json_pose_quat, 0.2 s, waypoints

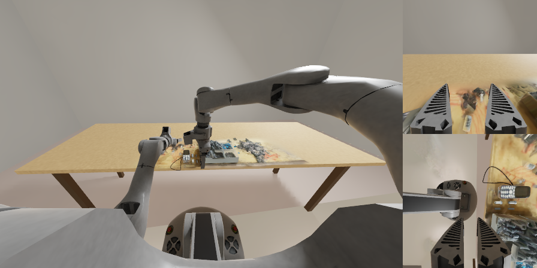R 240 7 95, 0 0 -100, 99 11 0, 41. L 510 224 92, 89 -1 -45, -1 -100 1, 119. Base. Camera -244 23 554, 88 -2 -48, -2 -100 1
{"right": {"position": [0.240, 0.007, 0.095], "rotation": [0.001, 0.667, 0.745, 0.003], "gripper": 0.041}, "left": {"position": [0.510, 0.224, 0.092], "rotation": [0.006, 0.853, 0.000, 0.522], "gripper": 0.119}, "base": [0.000, 0.000, 0.000]}

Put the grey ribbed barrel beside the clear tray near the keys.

{"right": {"gripper": 0.042}, "base": [0.010, 0.003, 0.000]}
